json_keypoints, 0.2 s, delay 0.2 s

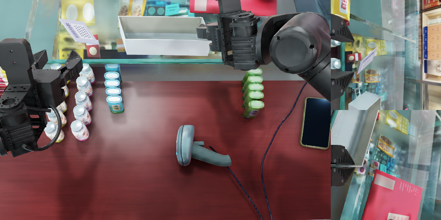R 642 -122 174, 62 19 -76, 28 -96 -1, 4. L 538 220 214, 82 0 -58, 0 -100 0, 57. Camera 149 2 868, 37 -3 -93, -1 -100 2
{"right": {"points": [566.9, -144.3, 265.1, 638.4, -110.3, 174.2, 644.9, -132.9, 173.9]}, "left": {"points": [440.0, 220.2, 283.4, 538.3, 181.9, 214.4, 537.9, 258.9, 214.2]}}

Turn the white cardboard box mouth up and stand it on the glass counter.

{"right": {"points": [579.3, -146.4, 255.5, 651.5, -114.1, 164.7, 657.1, -133.3, 164.6]}, "left": {"points": [439.8, 220.2, 283.3, 538.1, 182.3, 214.3, 537.8, 258.4, 214.0]}}
